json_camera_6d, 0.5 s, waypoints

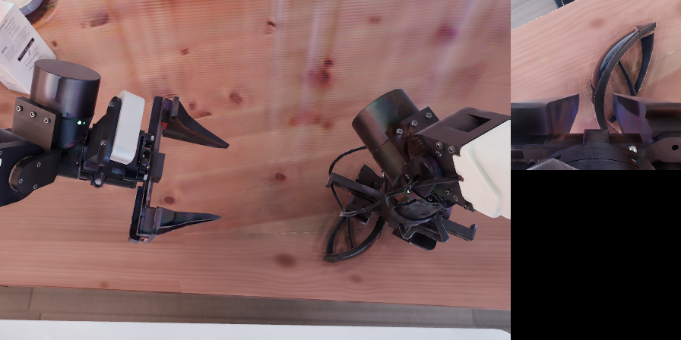R 164 69 601, 0 35 94, -91 -38 15, 35. L -48 11 539, 93 20 30, 8 -93 36, 87. Camera 624, 0 -33 -94
{"right": {"position": [0.164, 0.069, 0.601], "rotation": [-0.411, 0.856, -0.314, -0.912, -0.384, 0.147], "gripper": 0.035}, "left": {"position": [-0.048, 0.011, 0.539], "rotation": [-0.353, 0.314, 0.881, 0.079, -0.929, 0.363], "gripper": 0.087}}

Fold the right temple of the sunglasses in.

{"right": {"position": [0.167, 0.054, 0.540], "rotation": [-0.411, 0.857, -0.310, -0.912, -0.386, 0.142], "gripper": 0.078}, "left": {"position": [-0.048, 0.011, 0.539], "rotation": [-0.354, 0.313, 0.881, 0.080, -0.929, 0.362], "gripper": 0.087}}
